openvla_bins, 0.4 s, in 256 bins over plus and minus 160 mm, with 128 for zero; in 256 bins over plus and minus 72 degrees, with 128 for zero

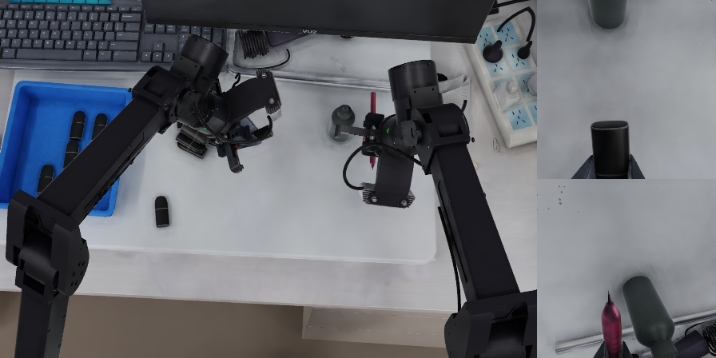R 163 -60 1091, -21 1 98, -97 -13 -20, 8. L -25 -68 1127, 57 23 79, 24 87 -43, 20. Camera 1110, 0 -34 -94

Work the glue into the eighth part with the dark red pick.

144 132 164 127 140 121 0 121 115 151 133 114 140 23
